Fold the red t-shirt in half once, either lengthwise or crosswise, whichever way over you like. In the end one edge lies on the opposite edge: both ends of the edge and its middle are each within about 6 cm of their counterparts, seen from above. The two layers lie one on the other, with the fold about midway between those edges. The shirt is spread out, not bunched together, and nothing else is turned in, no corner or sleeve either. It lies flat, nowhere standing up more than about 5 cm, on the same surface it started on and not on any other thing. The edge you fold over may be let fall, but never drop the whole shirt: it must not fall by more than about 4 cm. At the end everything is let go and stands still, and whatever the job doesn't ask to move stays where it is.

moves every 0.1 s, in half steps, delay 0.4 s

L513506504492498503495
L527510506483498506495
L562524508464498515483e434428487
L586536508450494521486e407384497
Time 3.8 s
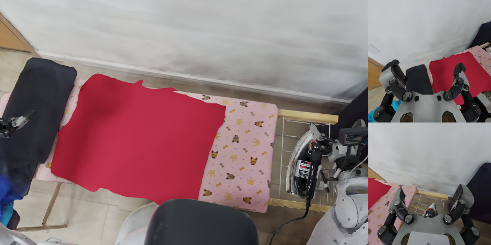C577 R600737310491525597600502508121e571765193 L399699317549526583586500450120e386743218

L609554501437494529474
L620562493432494532481
L625562484434496532474
L619562481438496531483e499230593
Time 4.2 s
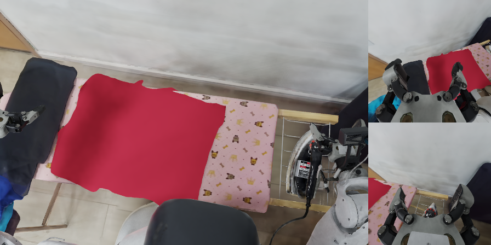C577 R600737310491525597600502508121e571765193 L407702319544543579588495454108e379733219

L606564481443494528479
L606570479447494528486
L606570475457494524484
L609566473464496519490
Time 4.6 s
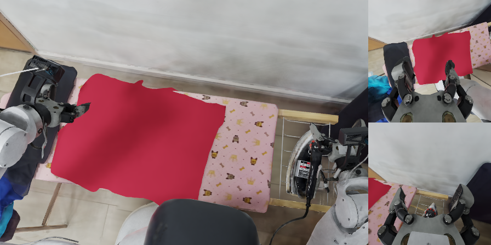C577 R600737310491525597600502508121e571765193 L432713317530581550592490461077e367694232

L611566468474498514490
L611568468481498509494
L610570464489500506500
L610570462494502503500e600504565
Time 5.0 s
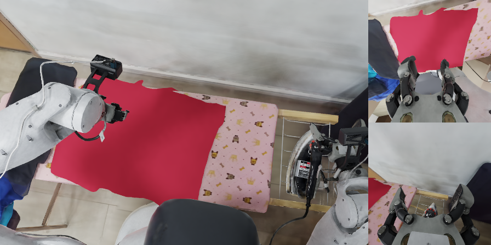C577 R600737310491525597600502508121e571765193 L455726312514597519595493469055e383656253

L609572458e601508557
L604574461
L603578457
L604580453
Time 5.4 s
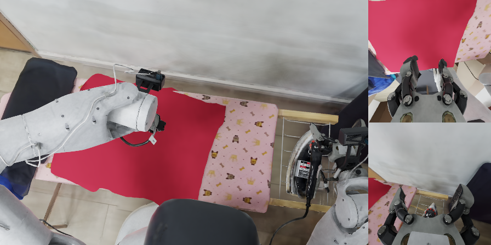C577 R600737310491525597600502508121e571765193 L478740306508599508596494472048e404653271

L593578455e605536528
L581578458e603526514
L555566474
L541558476
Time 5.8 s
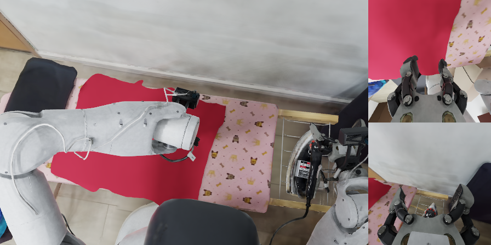C577 R600737310491525597600502508121e571765193 L499755298508599508596495472048e424659281

L526538484
L516524488e541486488
L508510497e530474486
L497502508
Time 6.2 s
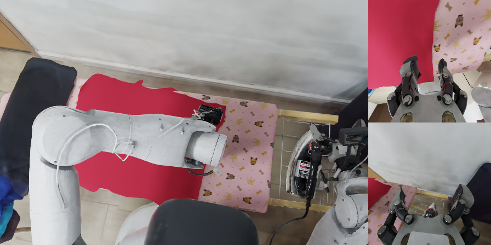C577 R600737310491525597600502508121e571765193 L514769291508599508595495471048e441666285

L499500506
hold
hold
hold
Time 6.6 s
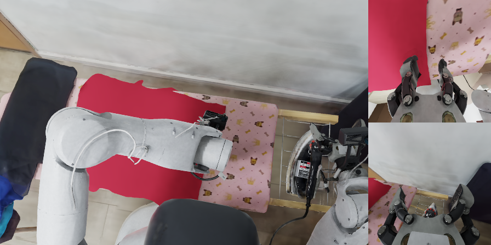C577 R600737310491525597600502508121e571765193 L517774289508599507595494471048e447666285

hold
L500510498
L501522496
L499532494e527496492
L499534496e535490489
L495522507
L497514505
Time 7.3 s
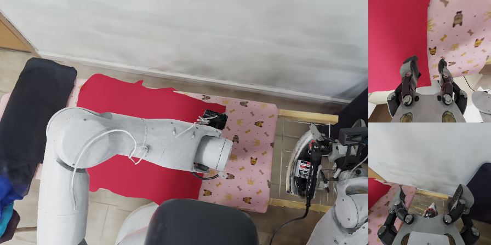C577 R600737310491525597600502508121e571765193 L517775289508599508595494471048e448666284

L498508502500498500460e513492492
L498506500500498500460e513490492
L500504498500500500465
L492506499501500504482
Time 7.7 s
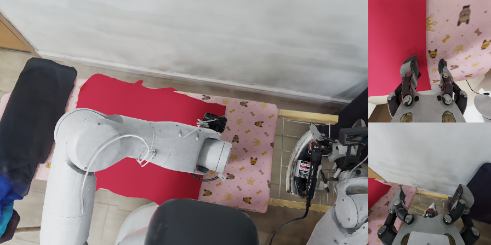C577 R600737310491525597600502508121e571765193 L518780288508599507595494471048e452666283

L492504499501500504492
L494504499500500502492
L496502499498500500492
hold
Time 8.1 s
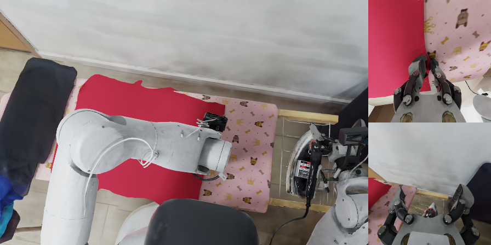C577 R600737310491525597600502508121e571765193 L518780289509599507596494471009e454665282

hold
hold
hold
L500486500
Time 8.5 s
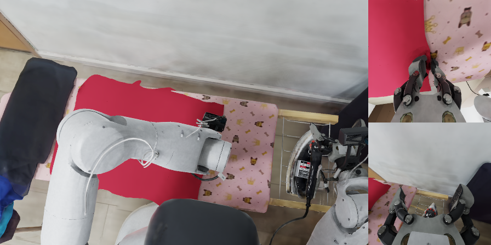C577 R600737310491525597600502508121e571765193 L517781289508599507596494471009e454665282

L500472500
L500436502502498500492
L502406502e490420461
L495380507e478400446
L482366515504500497492
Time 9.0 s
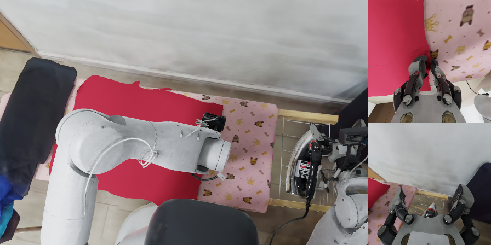C577 R600737310491525597600502508121e571765193 L517780289507600506596495472009e453663282

L465368521
L454374521504498497492e438418432
L433388524e431426427
L415398530506498499492
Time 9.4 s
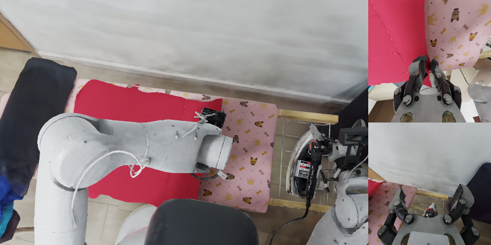C577 R600737310491525597600502508121e571765193 L514761288506600506596495473009e449649275

L401416532504496497492
L397426531
L387442532502496498492
L384454535
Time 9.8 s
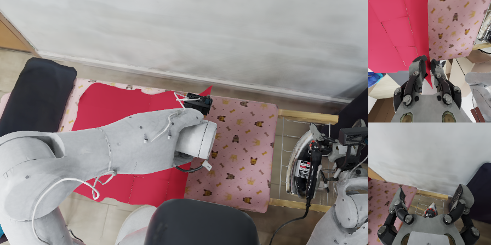C577 R600737310491525597600502508121e571765193 L502738292507600506596495474009e435635263

L379472533
L379484533502496498492
L377502533
L379514533502496498492
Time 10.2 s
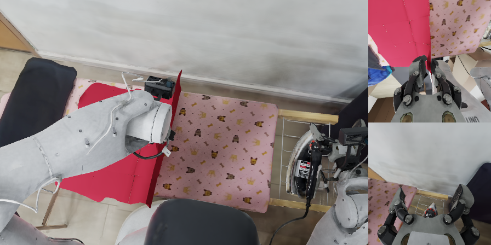C577 R600737310491525597600502508121e571765193 L479725298507600507597495476009e416631253

L383532531
L385544530500496500492
L393560527e439552498
L399570528500494498492e442558504
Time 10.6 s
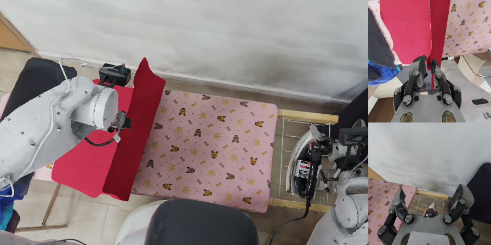C577 R600737310491525597600502508121e571765193 L453724305507599508597495477009e400634245

L412586522499494496492
L416596522
L432604516
L441610514
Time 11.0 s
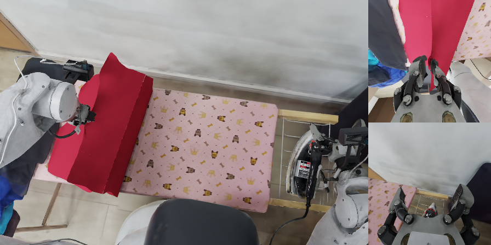C577 R600737310491525597600502508121e571765193 L430735311506600508598496479009e388642244

L459604510498496498492
L470594504e486552532
L485574506e489544526
L495558505
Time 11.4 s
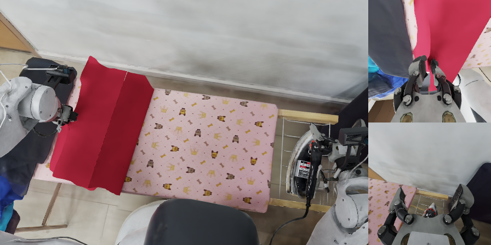C577 R600737310491525597600502508121e571765193 L414755316507599509598495480009e382652248

L499536506
L501522506
L503508506
L503498506
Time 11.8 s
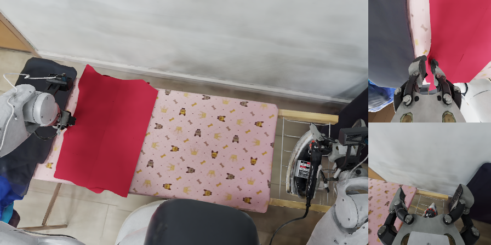C577 R600737310491525597600502508121e571765193 L408773316507599507598494483009e380661254

L503494508
L503494508
L503494508
L503494508
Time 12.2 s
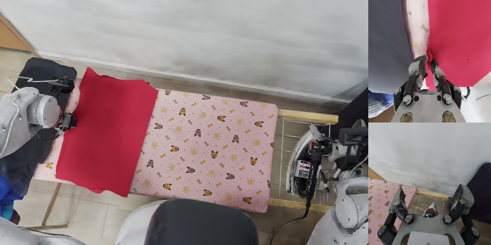C577 R600737310491525597600502508121e571765193 L408778316507600507598494483009e380663256

L501496506
L501498504
hold
hold
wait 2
